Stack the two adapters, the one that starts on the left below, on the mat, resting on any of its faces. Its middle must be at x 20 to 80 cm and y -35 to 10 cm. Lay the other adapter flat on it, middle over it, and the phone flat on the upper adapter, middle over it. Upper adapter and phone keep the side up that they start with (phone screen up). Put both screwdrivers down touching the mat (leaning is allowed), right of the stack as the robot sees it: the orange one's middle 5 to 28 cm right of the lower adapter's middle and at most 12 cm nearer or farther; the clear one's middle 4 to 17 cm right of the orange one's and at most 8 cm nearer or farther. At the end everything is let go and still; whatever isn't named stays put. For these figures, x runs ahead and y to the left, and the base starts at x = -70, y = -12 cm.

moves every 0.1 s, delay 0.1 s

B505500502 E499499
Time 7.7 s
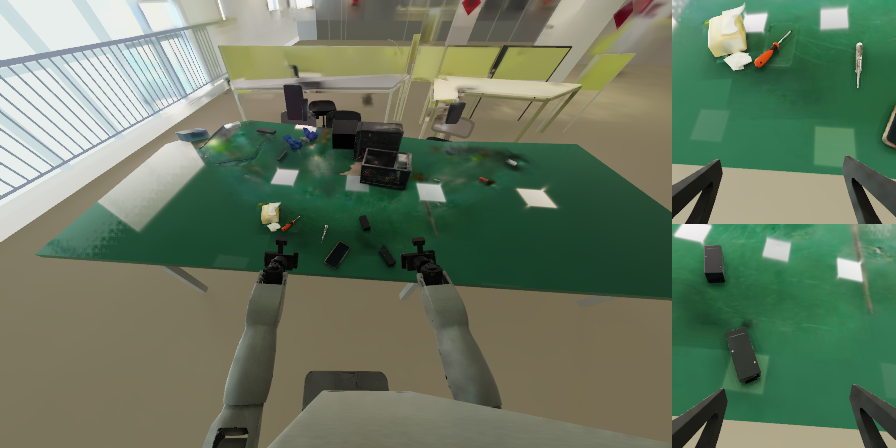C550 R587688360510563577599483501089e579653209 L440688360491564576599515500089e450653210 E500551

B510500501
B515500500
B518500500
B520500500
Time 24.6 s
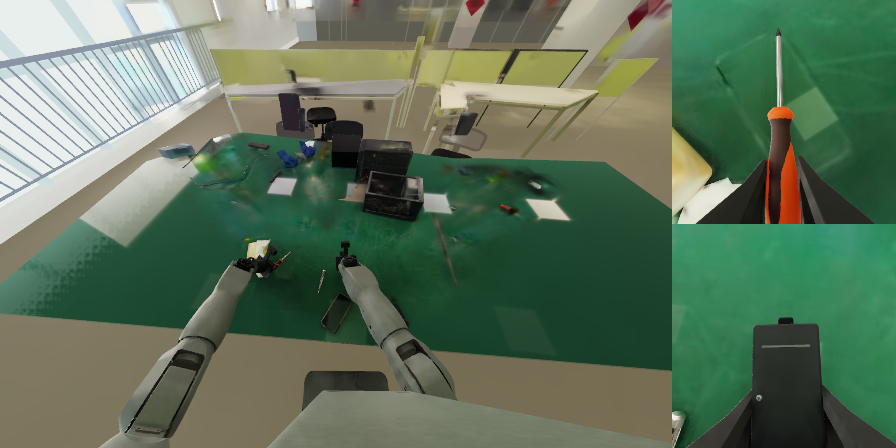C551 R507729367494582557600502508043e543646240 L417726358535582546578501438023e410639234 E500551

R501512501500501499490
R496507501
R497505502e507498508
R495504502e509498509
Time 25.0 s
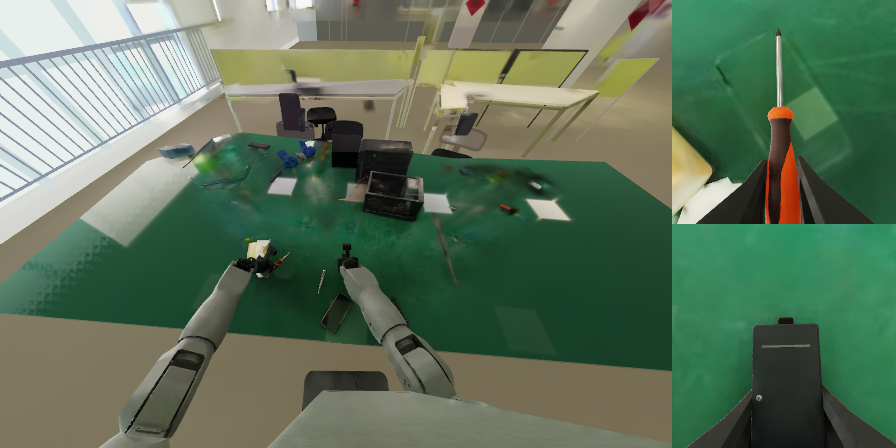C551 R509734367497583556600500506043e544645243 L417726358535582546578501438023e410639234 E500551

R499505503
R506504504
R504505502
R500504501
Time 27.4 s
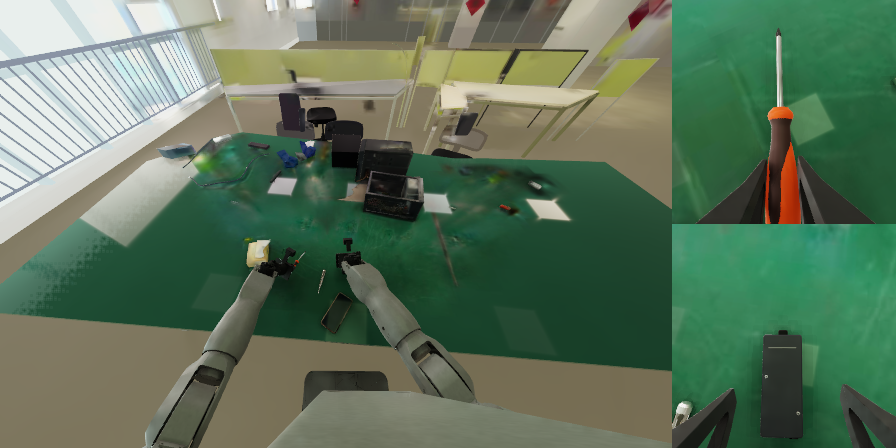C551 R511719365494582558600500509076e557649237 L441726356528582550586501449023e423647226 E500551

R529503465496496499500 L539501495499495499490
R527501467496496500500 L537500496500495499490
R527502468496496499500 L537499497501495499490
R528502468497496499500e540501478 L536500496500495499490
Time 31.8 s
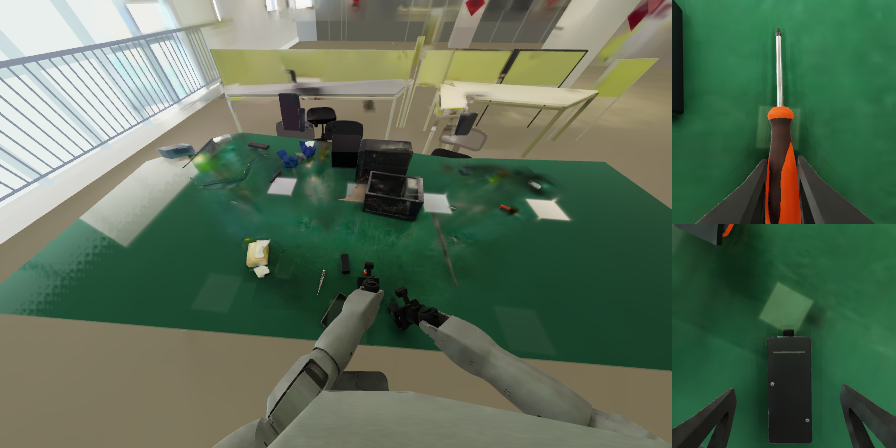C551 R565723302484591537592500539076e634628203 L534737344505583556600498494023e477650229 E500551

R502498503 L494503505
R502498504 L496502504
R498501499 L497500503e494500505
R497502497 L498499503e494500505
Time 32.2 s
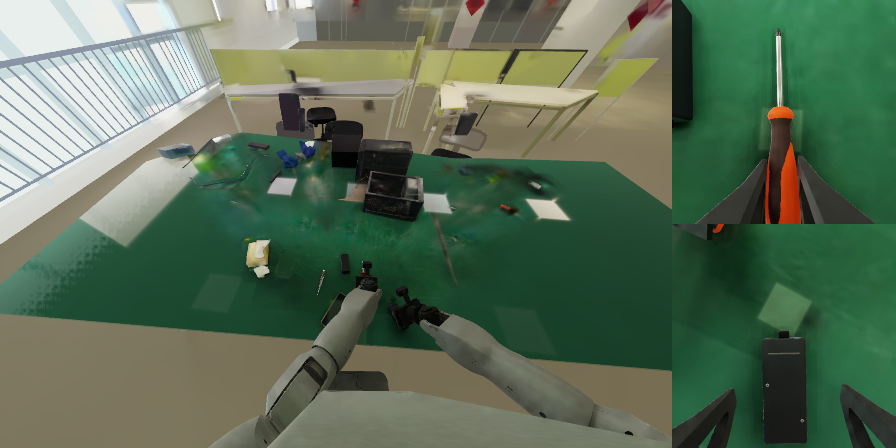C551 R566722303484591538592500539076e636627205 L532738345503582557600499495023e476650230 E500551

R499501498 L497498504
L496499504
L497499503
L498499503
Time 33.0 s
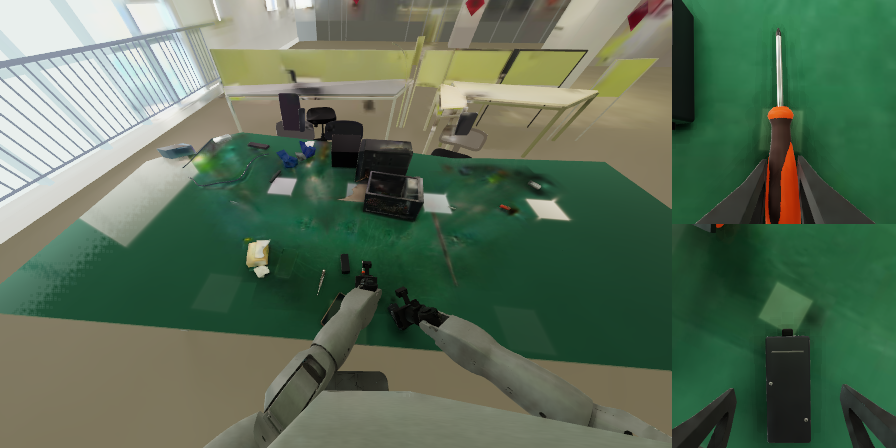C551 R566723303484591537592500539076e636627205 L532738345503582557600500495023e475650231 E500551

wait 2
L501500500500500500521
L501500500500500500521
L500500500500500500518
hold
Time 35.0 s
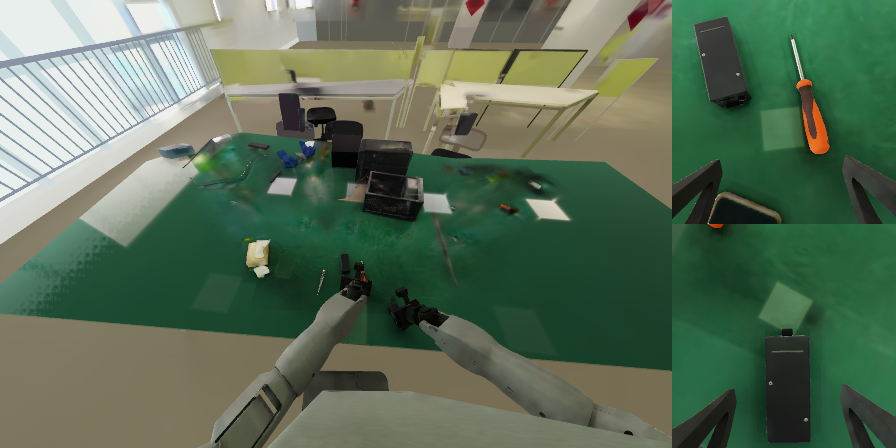C551 R566723303484591537592500539076e636627205 L519720333515581556597499476090e447653218 E500551

L474501469499510501500
L472500471499509502500
L473500471499509502500
L475501471499510501500e453486492
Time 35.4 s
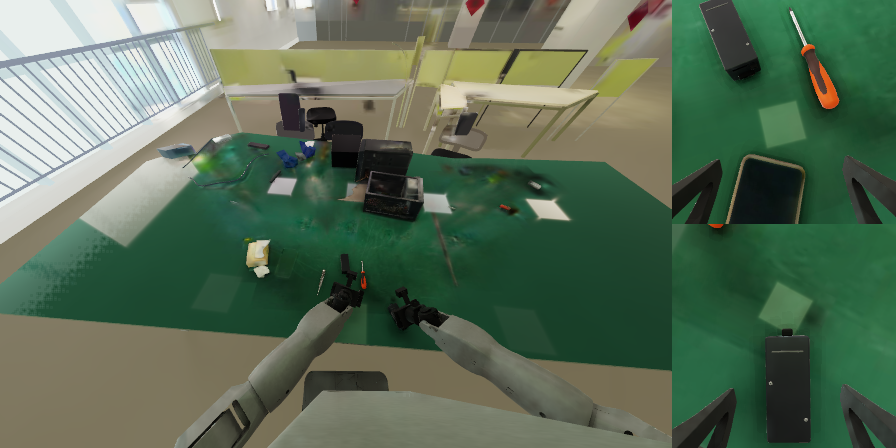C551 R566723303484591537592500539076e636627205 L510719323522581554593499463090e431651212 E500551

L474503471500510501500e452484493
L472506473500509501500
L474507478500508501500
L482507483500506501500
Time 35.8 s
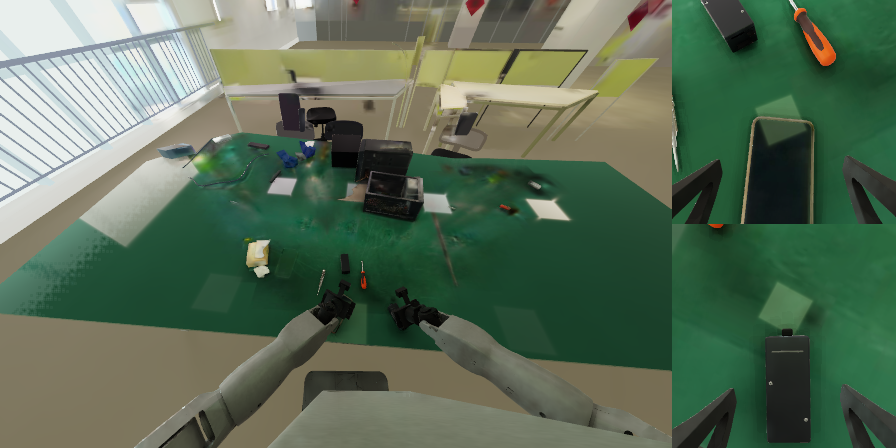C551 R566723303484591537592500539076e636627205 L501720313528582550587500451090e415646209 E500551

L491512488499503501500
L497514492
L502514494
L501512495
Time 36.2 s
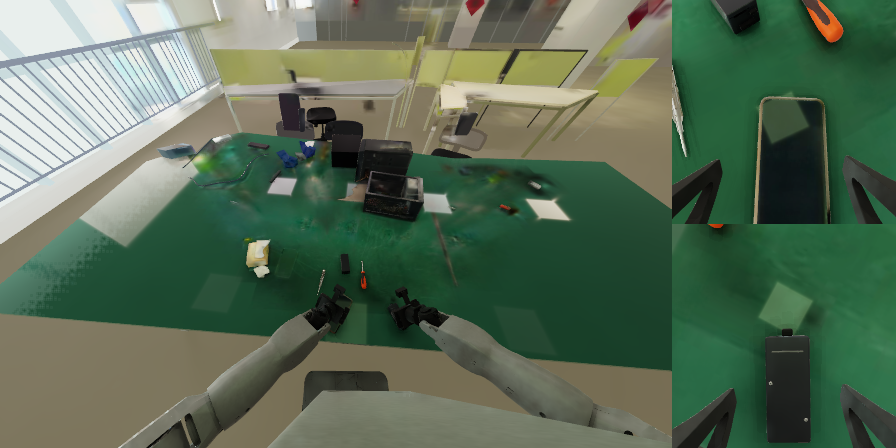C551 R566723303484591537592500539076e636627205 L497723310530582549585501448090e410643209 E500551

L500510496
L501508496
L502508496
L503508497
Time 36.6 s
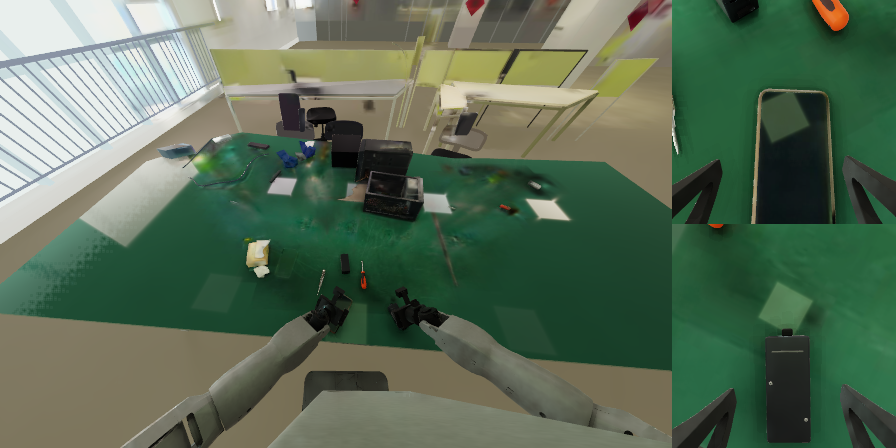C551 R566723303484591537592500539076e636627205 L496727309529582549585501448090e411644209 E500551

L502508497
L502506497
L502503497
L502501497
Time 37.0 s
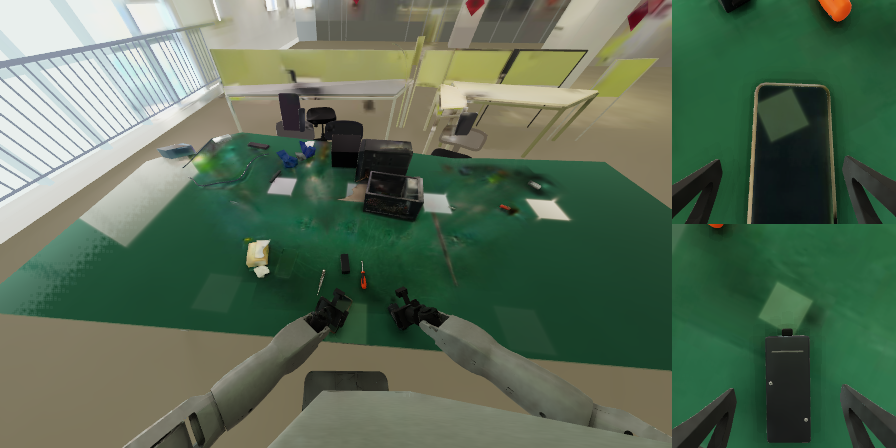C551 R566723303484591537592500539076e636627205 L496729309529582549585500448090e411644208 E500551

L503501497
L503501498
L502501498
L501501498
hold
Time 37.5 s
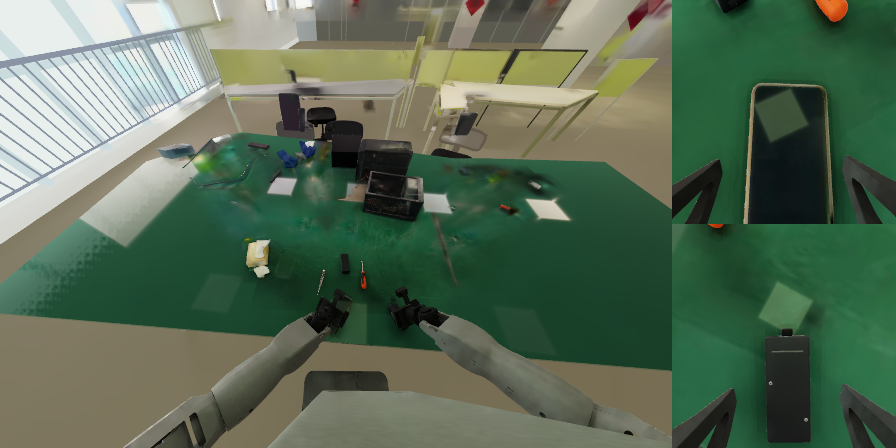C551 R566723303484591537592500539076e636627205 L497729308530582549585500448090e412644208 E500551

hold
R501514496 L502506498501501500500
R503528493 L504513496501502499500
R503535494500500500496 L504519496
R498533497 L502520498
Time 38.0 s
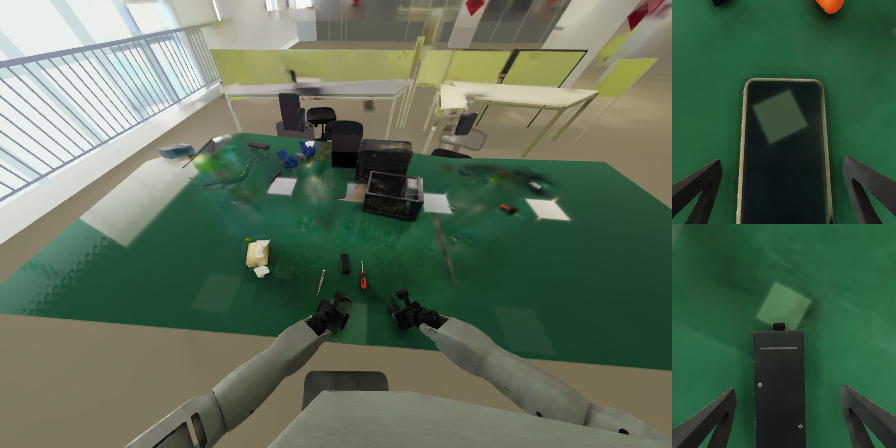C551 R568729302485591538592499539075e635628205 L498733306531582548584500446090e412644208 E500551

R494521500500500501489 L500510503
R495510503500500500492 L500501503
R496502503500500500460 L499499502
R497499503500500501460 L500498502
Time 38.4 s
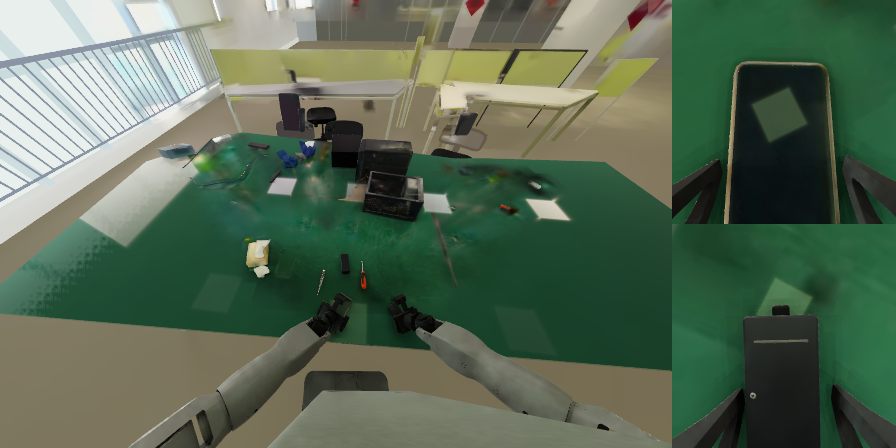C551 R568737300485592537592500538056e632631206 L498738306531582548584500446090e414645209 E500551

R498500501500500501460 L500498502
R499500501500500500460 L500498502
R499500501500500500460 L500499502
R499500500500500500460
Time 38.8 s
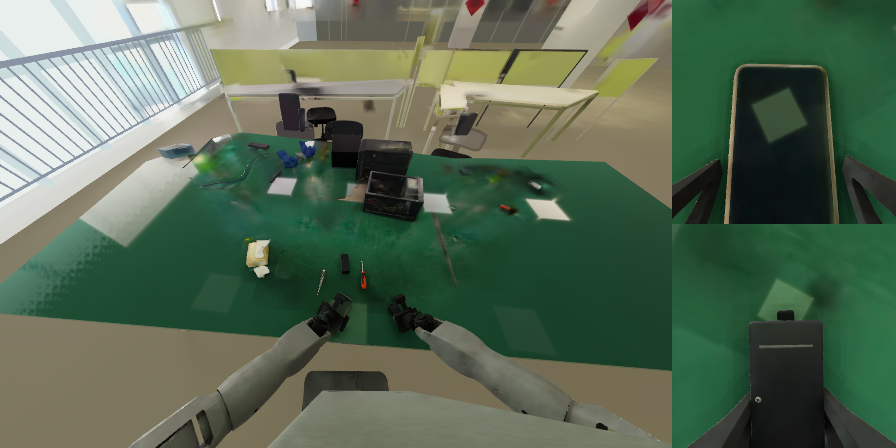C551 R567737300484591537592500539043e631631206 L498737306531582548584500446090e414645209 E500551

R499496501
R499491500
R500485501
R497481501
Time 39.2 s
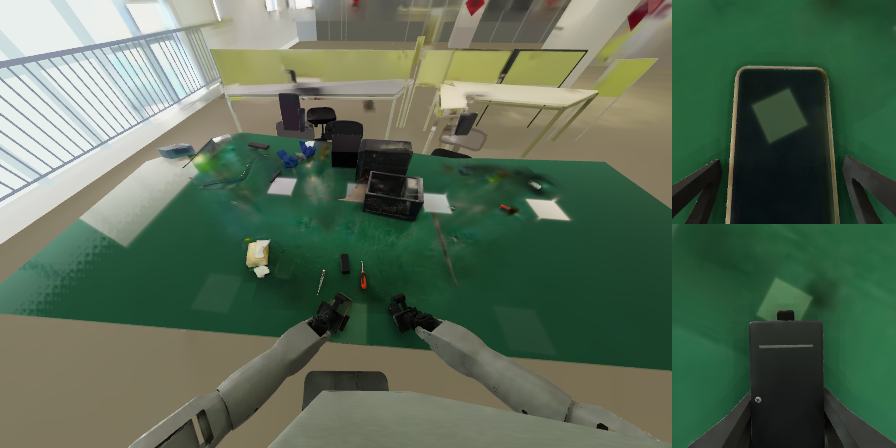C551 R567736301484592537592500539043e632631206 L498737307531582548584500446090e414645209 E500551

R501482500
R502486500
R501489499
R500490500
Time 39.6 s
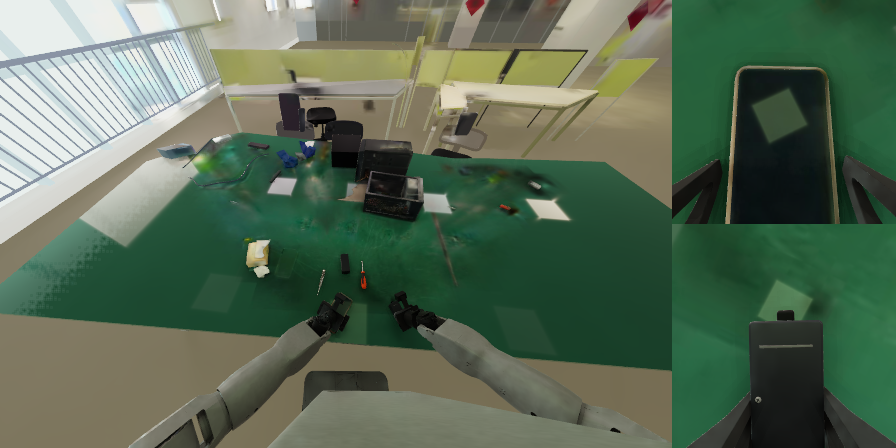C551 R567730301484591537592500539043e634629205 L498737307531582548584500446090e414645209 E500551

R500490500
R501490500
R501490501
R501492500
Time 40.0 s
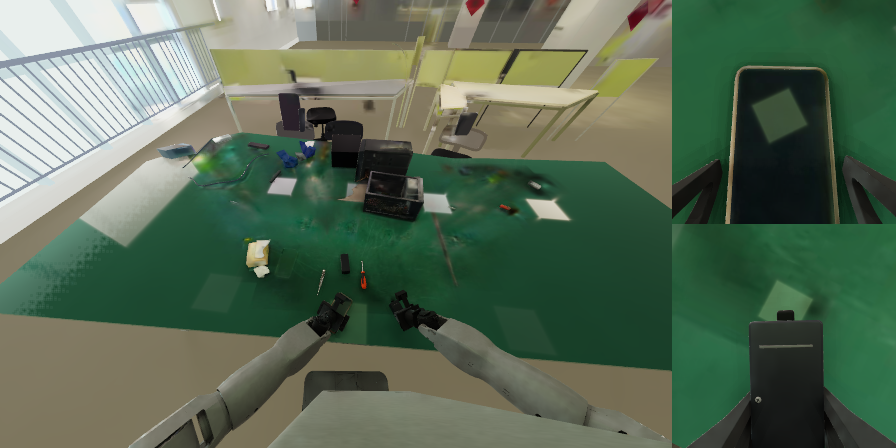C551 R567727301484591537592500539043e635628205 L498737307531582548584500446090e414645209 E500551

R500495500
R501497500
R500498500
R500498500
R500498500
hold
Re503497503
Re503497503
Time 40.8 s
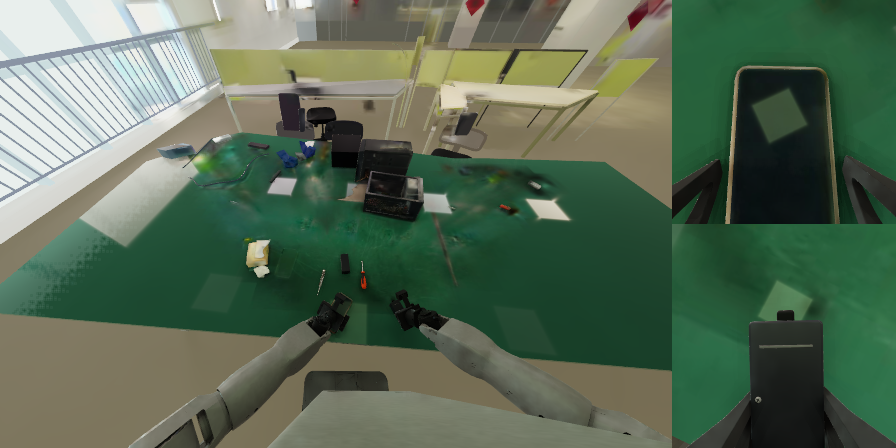C551 R567726301484591537592500539043e636627204 L498737307531582548584500446090e414645209 E500551

R501499502
R500498503
hold
hold
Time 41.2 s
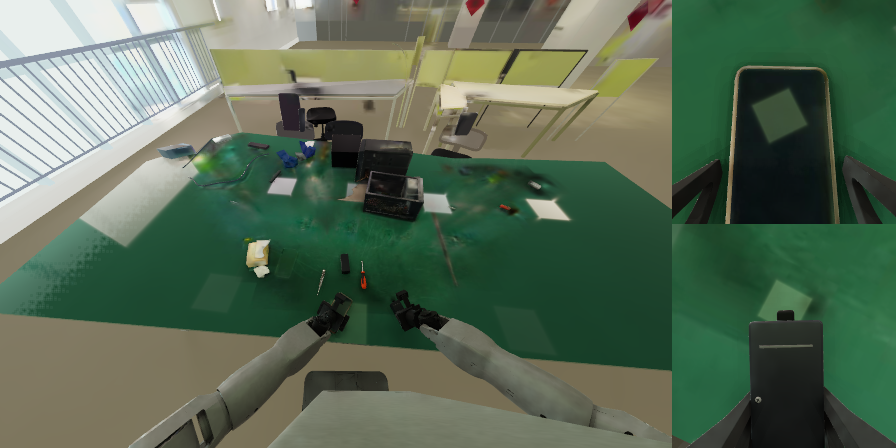C551 R567726301484592537592500539043e636627205 L498737307531582548584500446090e414645209 E500551

hold
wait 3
L500502500
L500504500
L500505500
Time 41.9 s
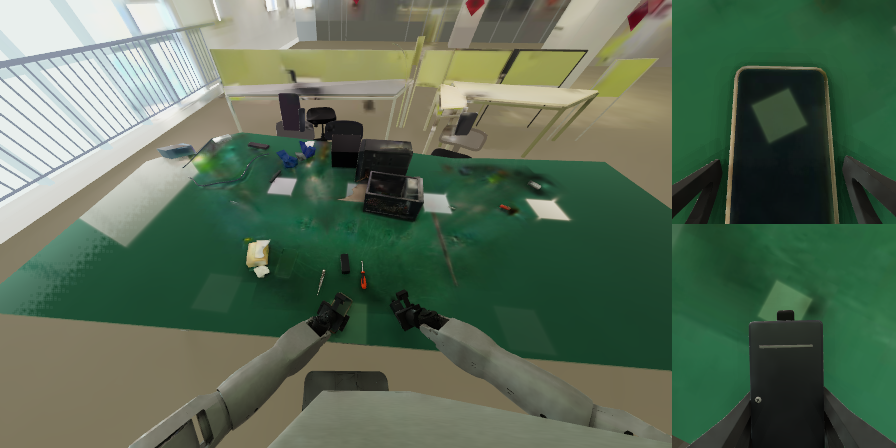C551 R567726301484591537592500539043e636627205 L498737307531582548584500446090e414645209 E500551

L501505500
L502503499500500500460
L503500500500500500460
L502500500500500500460
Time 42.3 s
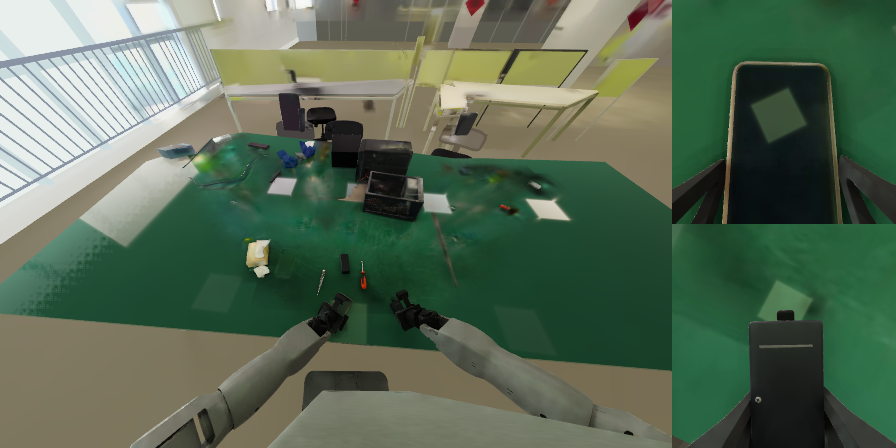C551 R567726301484591537592500539043e636627205 L498739306531582548584499446082e414645209 E500551

L502500500500500500460
L501499501500500500460
R490499510500501500490 L501499501
R481497521500503500490
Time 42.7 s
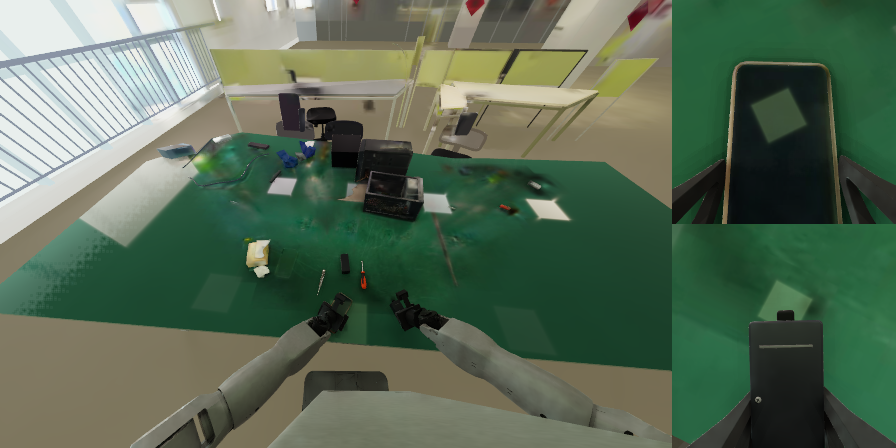C551 R567726301485592537592500539043e636627206 L498739306531582548584499446082e414645209 E500551

R474496530501504500490 L502495500
R467494532501504502490e475518522 L501491500
R472495528500504501490e479514522 L499478500
R478495526 L500466500
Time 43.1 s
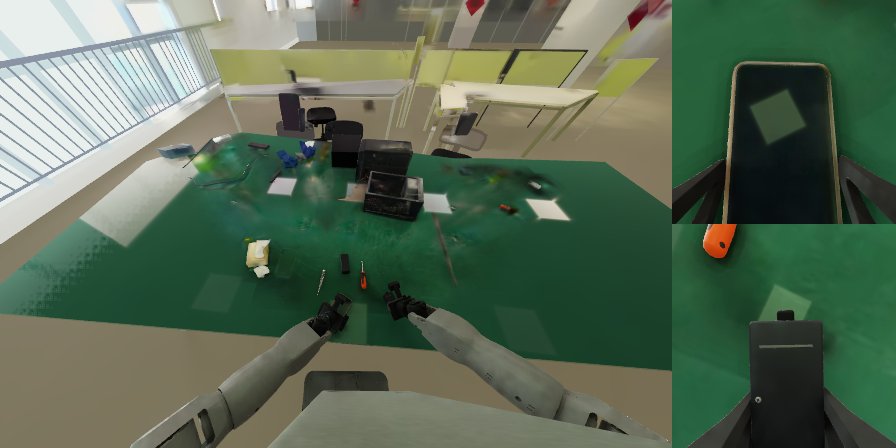C551 R558725310486592538594500534043e628633211 L499737306531583547584500446082e414645209 E500551

R484497522501502500490 L498465501
R480497522500503500490 L493482502
R476498524500504500490 L494495501
R471496528500504501490e475511525 L496500499
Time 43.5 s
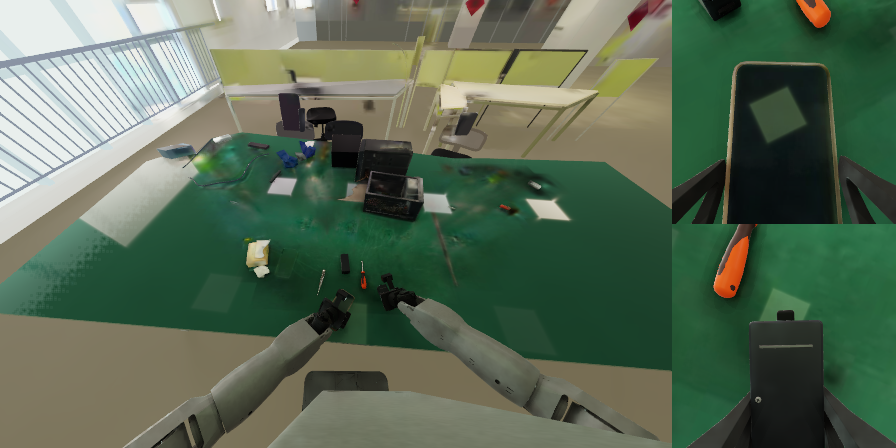C551 R553724319489592538595499530043e622637218 L499727307531582548584499446082e411644208 E500551

R469494530501504502490e476508528 L497500499
R473492533501503501490 L498500499
R476493534501504500490 L498499500
R473494531500504500490
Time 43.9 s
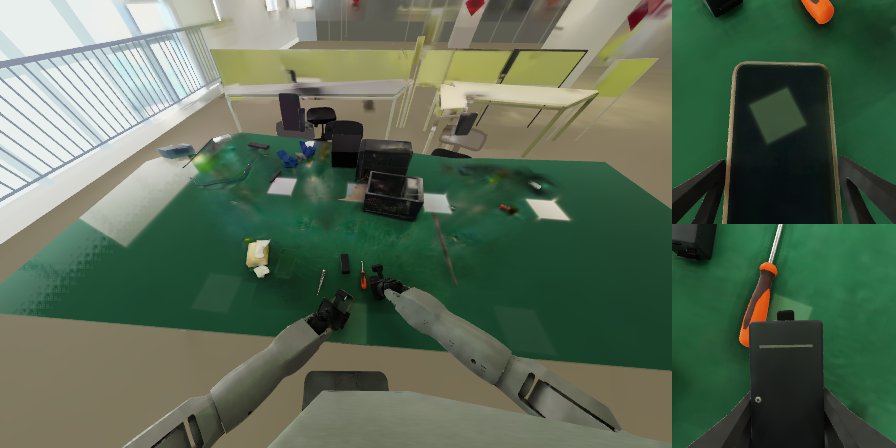C551 R543722330490591539597500525043e612641227 L499727307531582548584500446082e411644208 E500551

R470495528500504500490
R469495528500503501490e473502529
R470495528500504501490e475500531
R473493533501504500490
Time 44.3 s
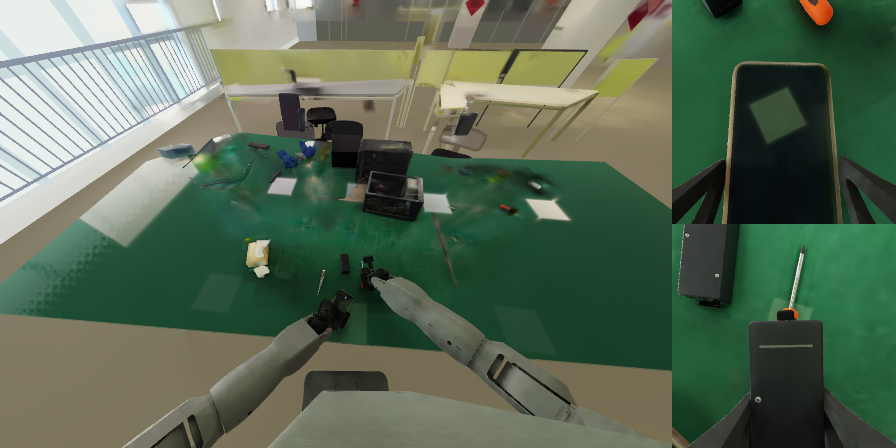C551 R533722339492592539598500520043e601643236 L499727307531582548584500446082e411644208 E500551

R475491535502504499490
R470493530501503501490
R469494528500503501490
R471496528500504501490
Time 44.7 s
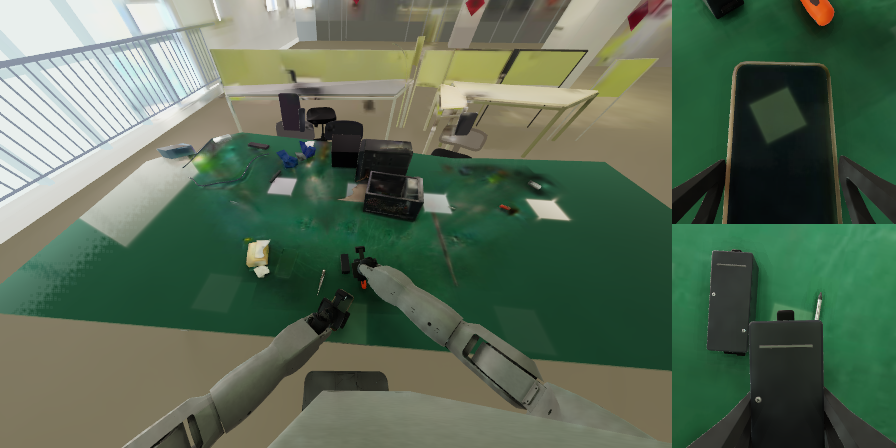C551 R524720351494592540599500515043e590643246 L499727307531582548584500446082e411644208 E500551

R472496530500504500490
R471497529501504500490e466491528
R473499526501503500490e469490526
R480499519
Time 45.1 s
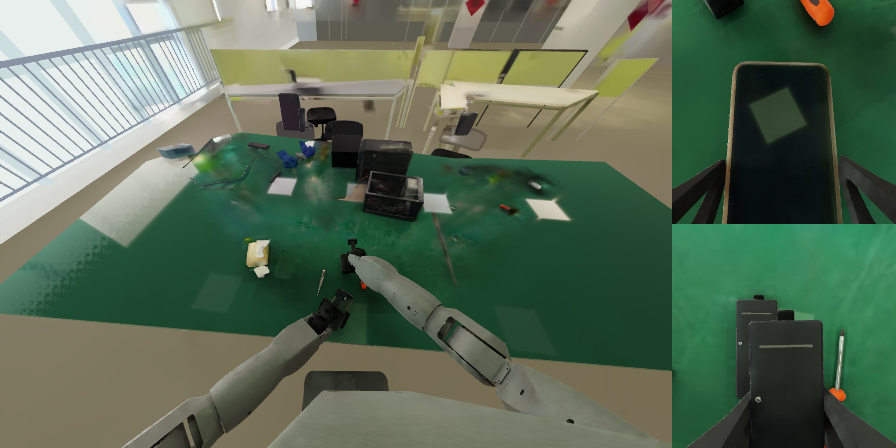C551 R515720362497591540600499509043e578641254 L499727307531582548584500446082e411644208 E500551

R487505513500501501490
R490511508
R494514506
R493511504500501499490
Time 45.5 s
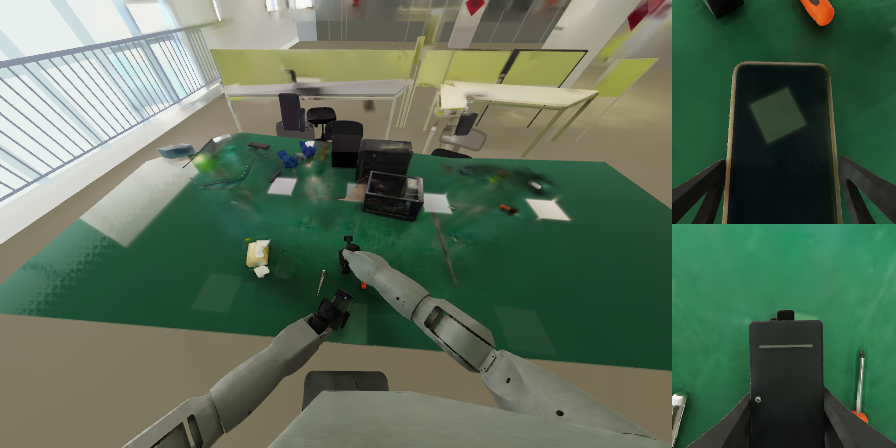C551 R511723367497591540600500507043e571639260 L499727307531582548584500446082e411644208 E500551

R491506505
R492504503
R495505502
R497507501
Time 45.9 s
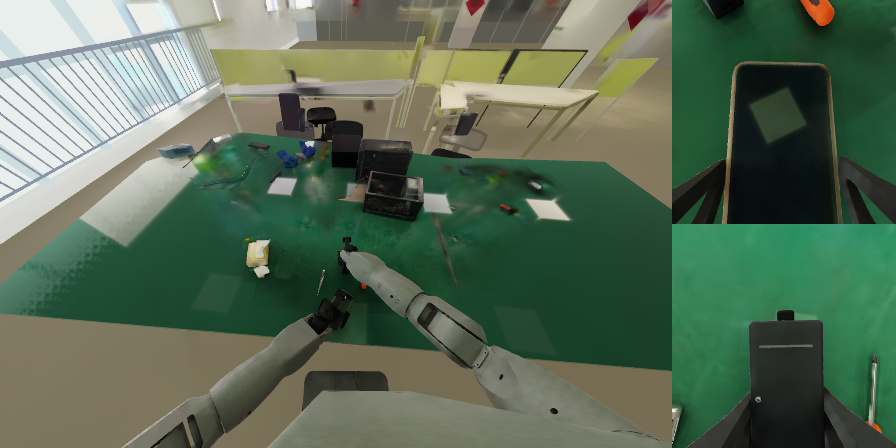C551 R510726368498591540600500506043e567638261 L499727307531582548584500446082e411644208 E500551

R498505500
R497503500
R495502500
R496502500
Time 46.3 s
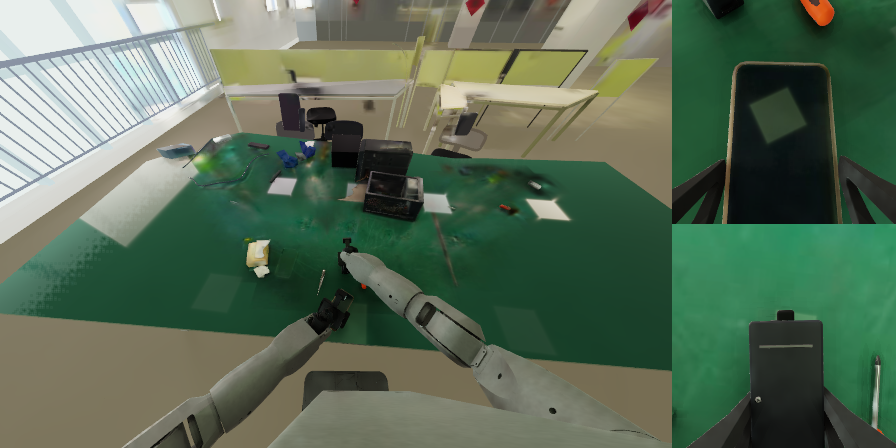C551 R510728368498592540600500506043e567638262 L499727307531582548584500446082e411644208 E500551

R496500500
R496499500
R496499501
R496499500
R497499500
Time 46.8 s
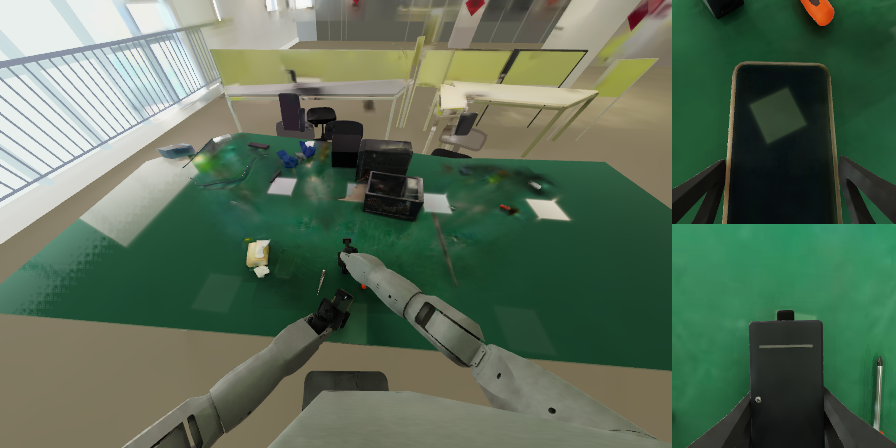C551 R510729368498591540600499506043e566638262 L499727307531582548584500446082e411644208 E500551

R498499500
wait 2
R499500500500500500519
R500500500500500500519
R500500500500500500517
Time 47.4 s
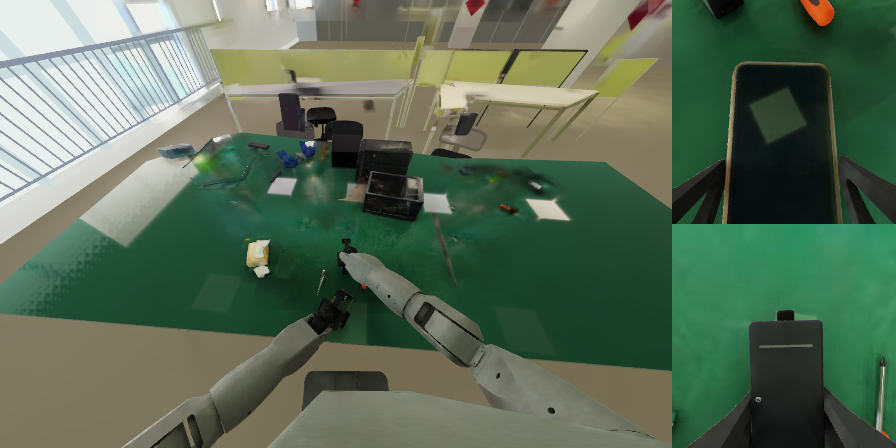C551 R509728368498591541600500506050e566638262 L499727307531582548584500446082e411644208 E500551

hold
R502502499
R501502499
R501502499
R501487499499500500516
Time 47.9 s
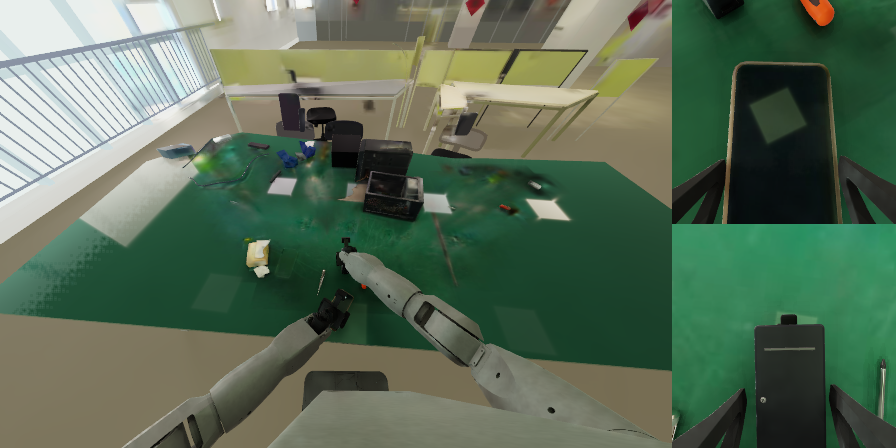C551 R509728369498591541600500506060e566638262 L499727307531582548584500446082e411644208 E500551

R501472499499500500516
R505466495501499501510
R517472490
R531486481501498499500
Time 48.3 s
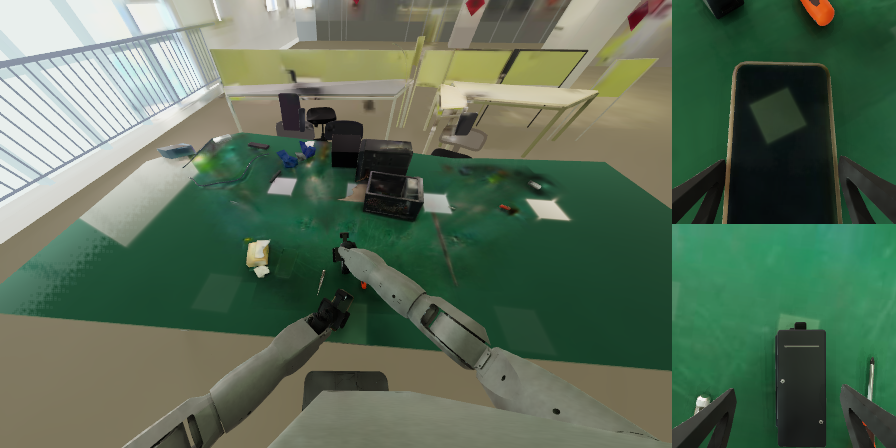C551 R507716369495590542600501508076e571639260 L499727307531582548584500446082e411644208 E500551

R536498474500497498500
R538502473501497499500
R537502474501498499500
R535501475501497499500
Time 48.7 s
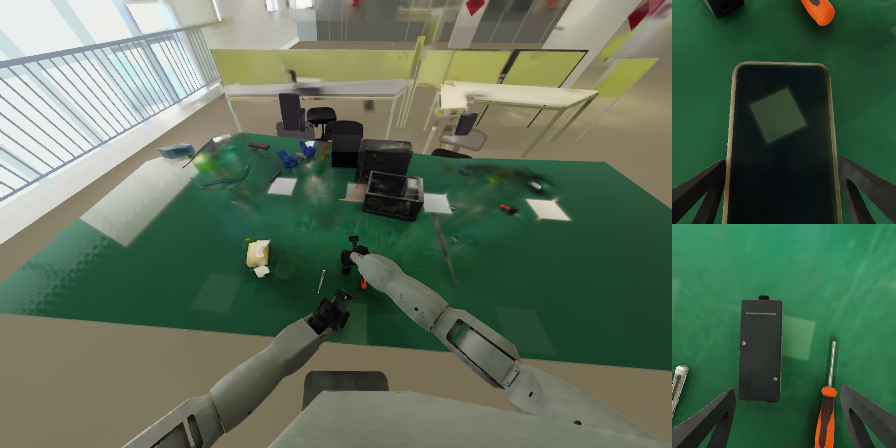C551 R518712360495590544599500511076e585641252 L499727307531582548584500446082e411644208 E500551

R534501475502497500500
R534501476502497500500 L502493511500497500490
R536502475502497499500e543491481 L503486522500494500490
R536502475501497499500e543489482 L506484531501491500490
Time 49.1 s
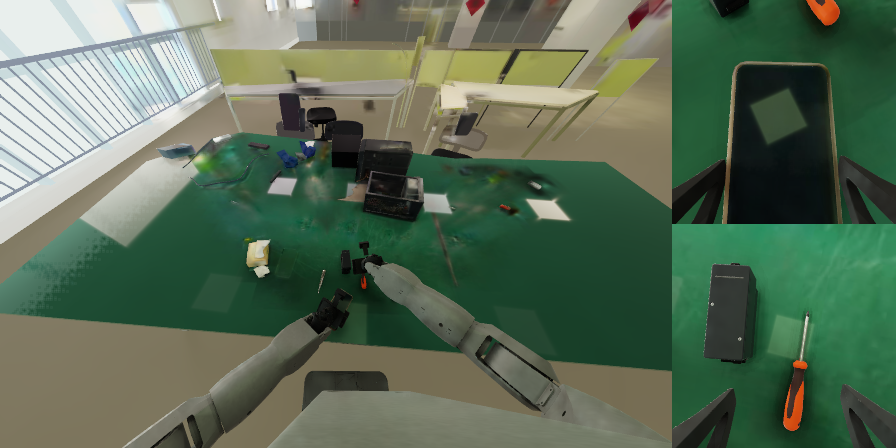C551 R529712351492588546599501516076e600641243 L497727308529583548586500448082e412644208 E500551

R536500476502497499500 L513483536501491499490
R536500477502498499500 L515486535500491499490
R535502475501497500500 L513489534500491499490
R534502474501497500500 L511489534500490500490
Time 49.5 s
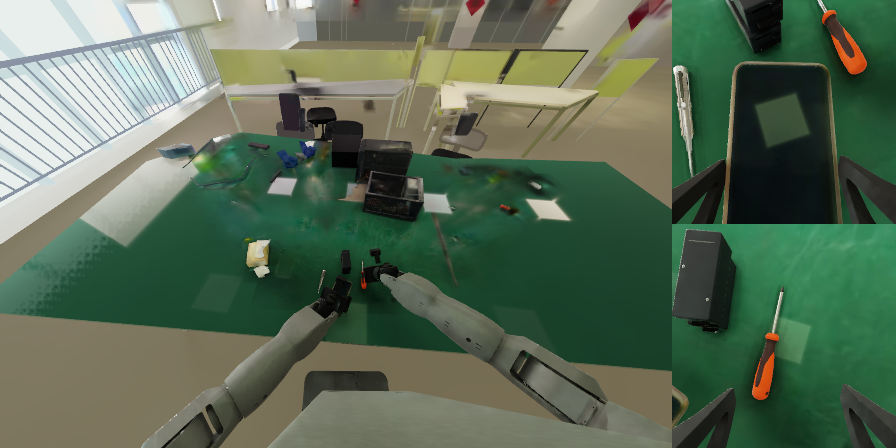C551 R541711342489587548598501520076e615637236 L500721321522582552592501460082e421648212 E500551

R536501475502497499500 L511489534500490500490
R535501475502497499500 L513488535500491499490e528505522
R534501475502497499500 L513489535500491499490e526503524
R535501475501497499500 L510488537501491499490
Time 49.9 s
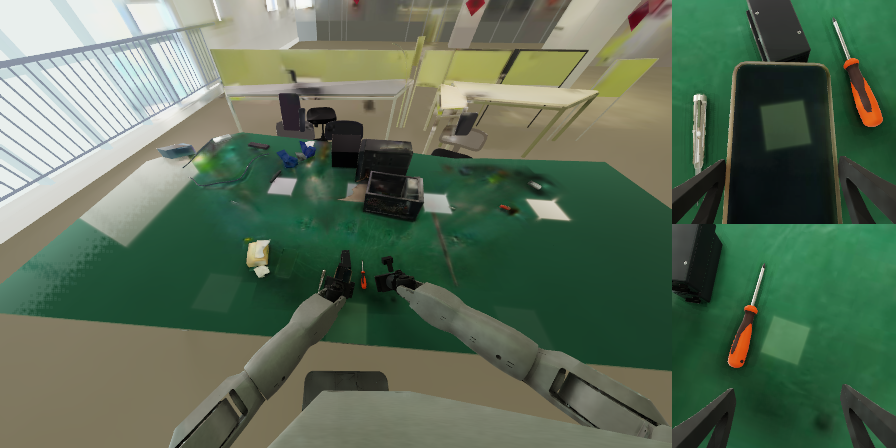C551 R552711334486585551597501524076e627631228 L502718334514583555597501474082e432651218 E500551

R534501474501497499500 L510487537501491500490
R535501474502497499500 L511487535500491499490
R534502474502497500500 L514488535500491499490
R534505473501497499500 L514489536500491499490
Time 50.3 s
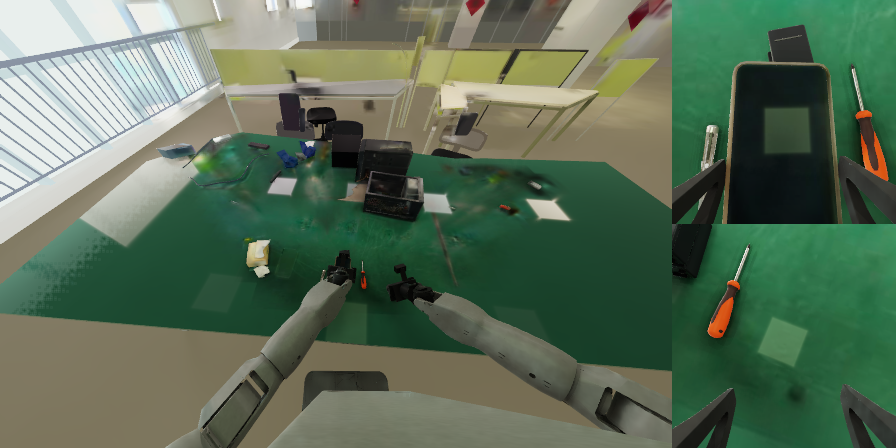C551 R563710325483583553596501529076e638623221 L504715347506582556599501488082e443651226 E500551

R535506474501497499500 L513490536501491499490
R530512477501497499500 L513494536501491499490
R526517481501498499500 L511498533500492500490
R518515486 L510499523500495500490
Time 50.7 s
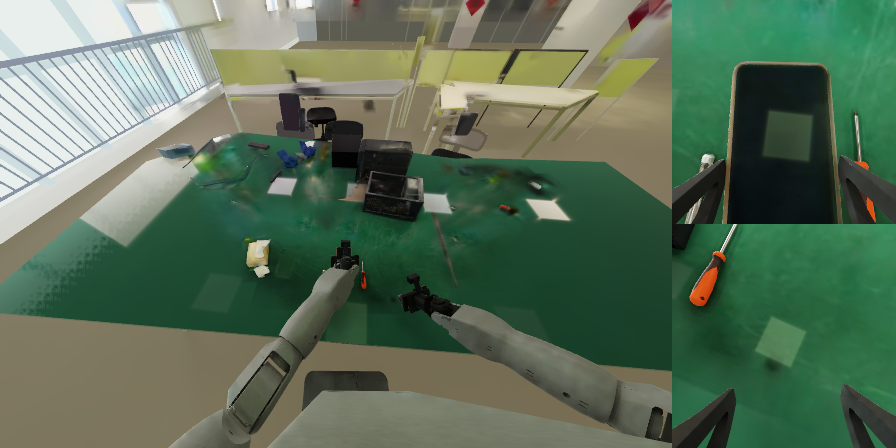C551 R575713317481582554595500533076e647615215 L506713360498582557600502501082e455650235 E500551

R509501492 L508504515501497499490
R503489497 L506511509
R502486499 L503514506
R505488501 L502511505
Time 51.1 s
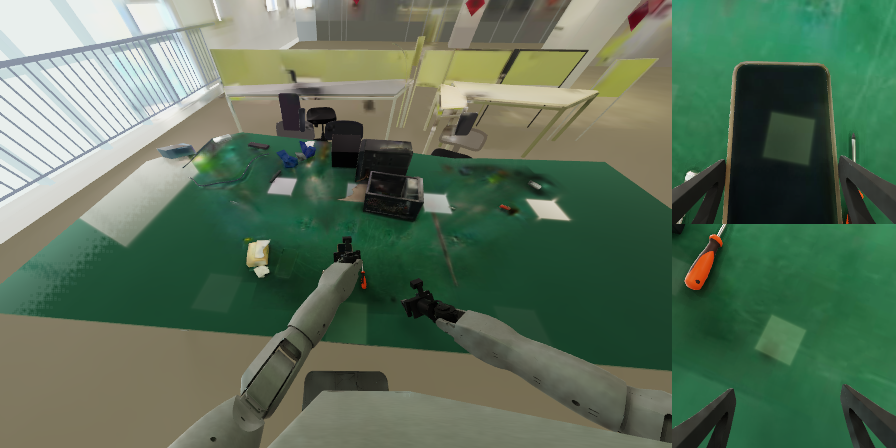C551 R576713313480582554594500534076e648613213 L508716366496582557600500506082e461648241 E500551

R505492499e503497495 L503505506500500501490
R504495499e501499495 L506502506
R502500497 L507502505
R500503495 L506504503
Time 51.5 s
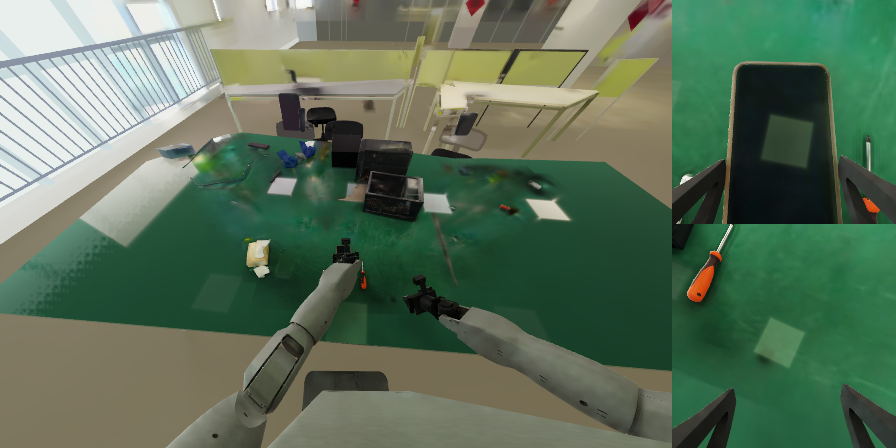C551 R577709315481581555594500533076e649612212 L507720367495582556600501507082e462648243 E500551

R501502497 L504503501
R502501498 L503502501
L503502501
L503502501
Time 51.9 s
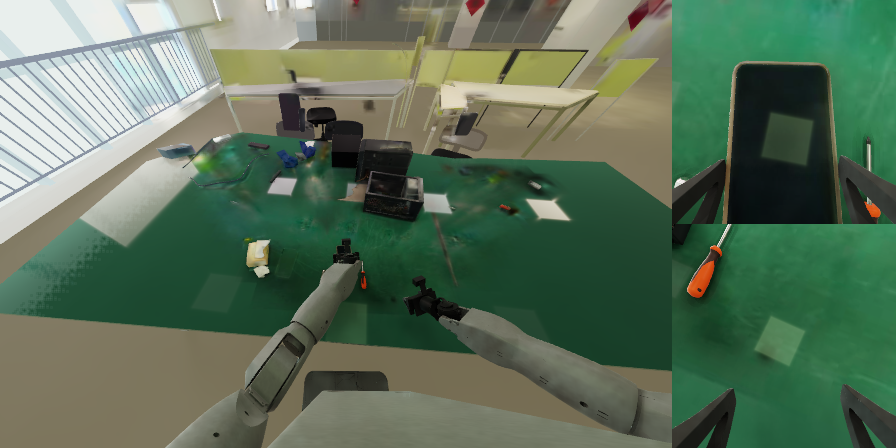C551 R577710314481582554594500533076e649612212 L508722367495582557600501507082e463647243 E500551

L504500501
L504499501
L504499501
L504500501
L503499501
L502499500
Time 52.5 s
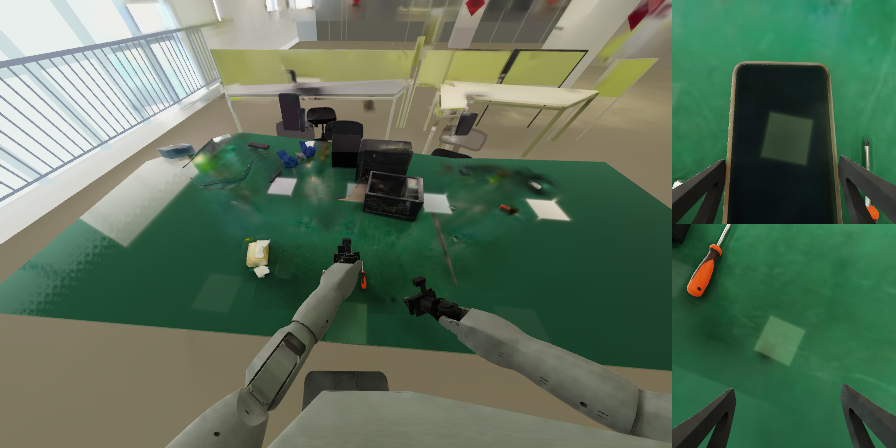C551 R578710314481582554594500533076e649612212 L508722367495582557600501507082e463647244 E500551

hold
hold
hold
L500501499500500500514
L500501499500500500509
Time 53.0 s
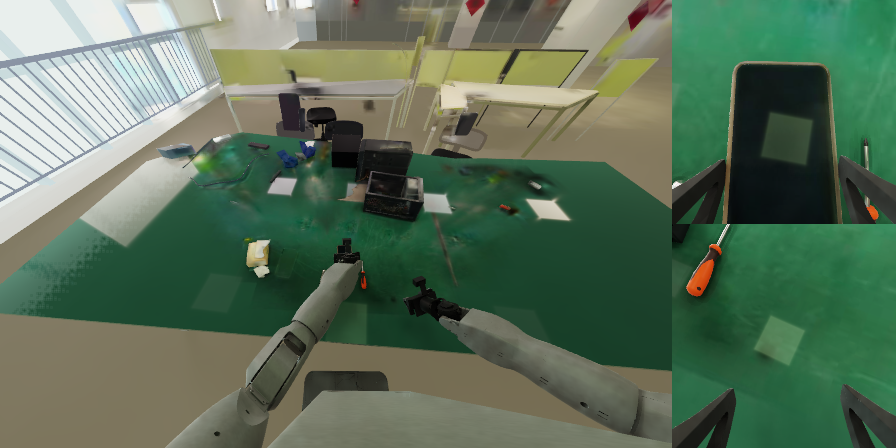C551 R578710314481582554594500533076e649612212 L508722368495582557600501507082e463647244 E500551

L501501499500500499509
hold
hold
hold
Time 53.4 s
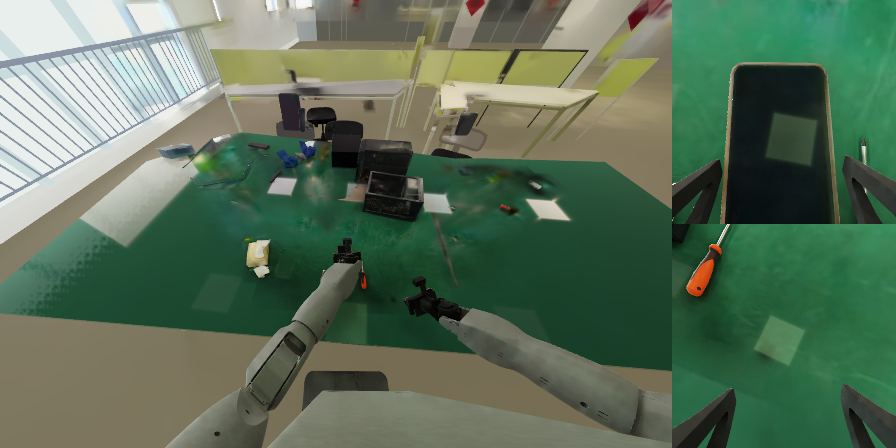C551 R578710314481582554594500533076e649612212 L509722368496582557600501506090e463647244 E500551

hold
L496487499500500500461
L493474497500500500461
L485475492500503500470
L473485487501506500470
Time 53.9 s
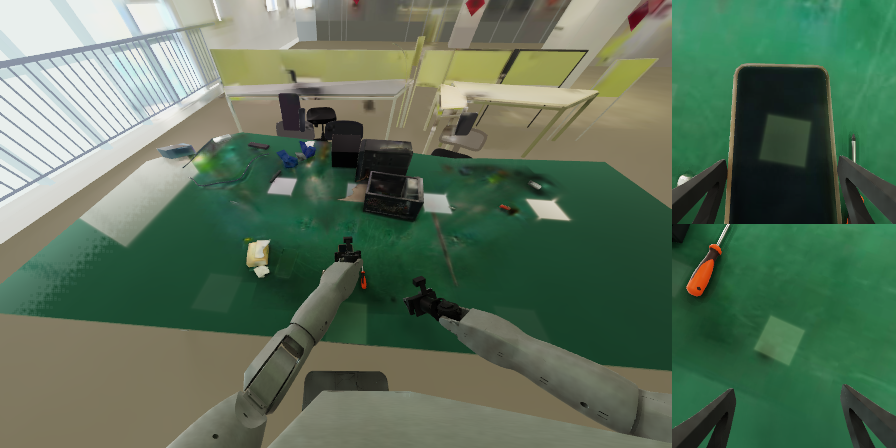C551 R578710314481582554594500533076e649612212 L509716366497582557600500505082e460648241 E500551

L462497484500507501470
L458504481500507501490
L462506481500507501490
L466504482500508501490
